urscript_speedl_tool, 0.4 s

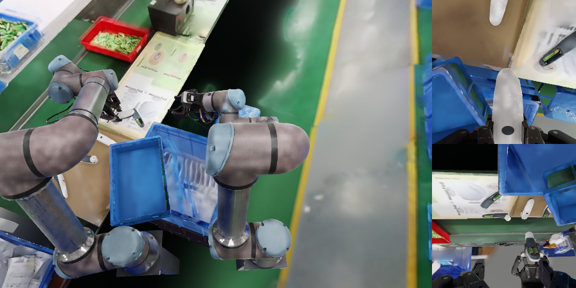R -184 868 672, -87 43 26, -30 -4 -95, 70. L -428 935 662, 47 87 -13, 19 5 98, 33. Camera 1181, 0 87 49, 100 0 0

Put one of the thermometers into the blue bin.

speedl(in_tool([0.002, 0.000, 0.019, -0.01, -0.02, -0.02]), a=5) # right
rq_move(52) # right
speedl(in_tool([-0.039, 0.082, 0.007, 0.00, 0.00, -0.01]), a=5) # left
rq_move(255) # left
